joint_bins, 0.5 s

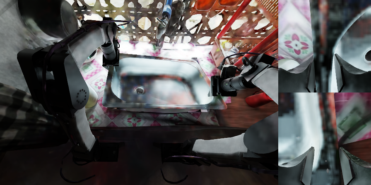R joints -36 96 66 -41 -7 -32, 282 -409 72, 35 -10 -93, -6 -99 9, 49. L joints -9 121 106 -61 -7 -9, 430 161 96, 26 8 -96, 3 -100 -8, 33. Camera 56 7 558, 43 0 -90, 1 -100 1

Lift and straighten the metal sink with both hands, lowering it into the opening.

130 118 117 137 130 136 20 130 125 121 145 140 133 0
